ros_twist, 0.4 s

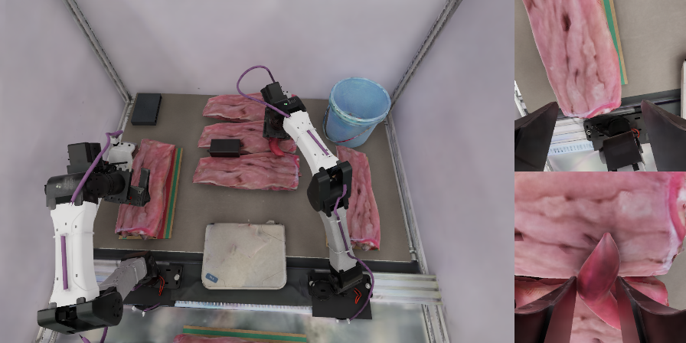R 475 -84 135, 45 4 -89, -3 -100 -6, 41. L 192 327 231, 49 -8 -87, -16 -99 0, 91. Camera -110 -48 968, 47 2 -88, 4 -100 0

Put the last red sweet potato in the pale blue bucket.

right_twist: {linear: {x: 0.001, y: -0.001, z: 0.002}, angular: {x: 0.01, y: -0.01, z: 0.00}}
right_gripper: {position: 0.000}
left_twist: {linear: {x: 0.000, y: 0.000, z: 0.000}, angular: {x: 0.00, y: 0.00, z: 0.00}}
left_gripper: {position: 0.091}
